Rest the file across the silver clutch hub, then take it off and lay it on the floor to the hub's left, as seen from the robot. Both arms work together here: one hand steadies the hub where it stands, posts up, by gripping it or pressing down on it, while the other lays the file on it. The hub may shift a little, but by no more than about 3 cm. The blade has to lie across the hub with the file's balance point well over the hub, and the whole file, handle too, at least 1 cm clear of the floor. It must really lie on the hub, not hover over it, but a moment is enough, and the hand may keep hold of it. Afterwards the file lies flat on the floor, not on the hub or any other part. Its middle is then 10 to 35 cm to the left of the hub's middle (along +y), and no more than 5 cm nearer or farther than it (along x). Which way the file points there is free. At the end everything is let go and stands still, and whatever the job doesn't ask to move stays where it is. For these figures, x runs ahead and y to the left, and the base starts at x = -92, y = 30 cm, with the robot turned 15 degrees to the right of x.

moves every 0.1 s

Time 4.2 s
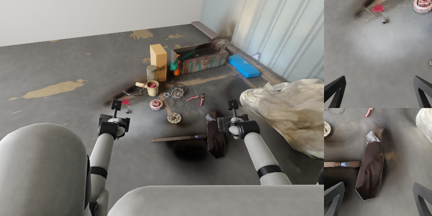C547 R585660384512568572598480503089e576605268 L440659381482567572597523502089e455605265

B520499499
B520499499
B520500500
B520500500
B520499500
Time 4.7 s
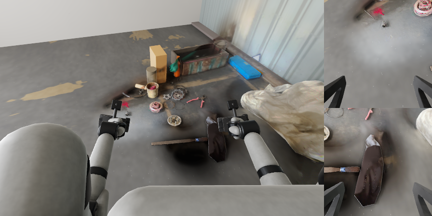C547 R585660384512568572598480503089e576605268 L440659380482567572597523502089e455605265

B519499500
B519499499
B519499499
B520499500
B520499500
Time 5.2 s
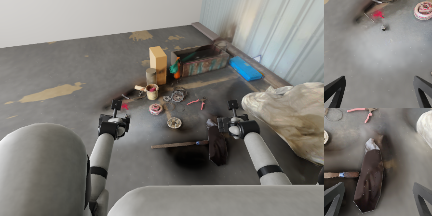C547 R585660384512568572598480503089e576605268 L440659380482567572597523502089e455605265

B520499499
B520499499
B520499500
B520499500
B519499499
